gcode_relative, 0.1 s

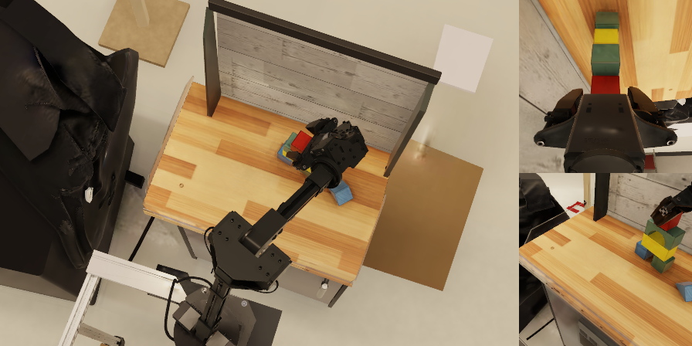R 340 -52 116, 15 47 -87, -96 28 -1, 48. Camera -69 -110 1442, 25 8 -97, 31 -95 0

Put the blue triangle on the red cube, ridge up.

G91 G1 X-4.7 Y-6.3 Z6.2 A0.4 B0.7 C-0.4 S51.4
